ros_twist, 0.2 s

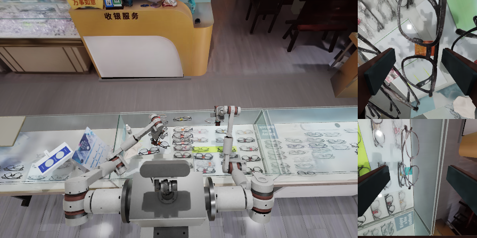R 635 -316 97, 43 0 -90, 90 0 43, 77. L 490 99 15, 0 0 -100, -85 53 0, 65. Camera -165 -45 1338, 54 0 -84, -2 -100 -1

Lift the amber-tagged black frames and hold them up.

right_twist: {linear: {x: 0.000, y: 0.000, z: 0.000}, angular: {x: 0.00, y: 0.00, z: 0.00}}
right_gripper: {position: 0.078}
left_twist: {linear: {x: 0.001, y: -0.001, z: -0.011}, angular: {x: 0.00, y: 0.00, z: 0.00}}
left_gripper: {position: 0.064}
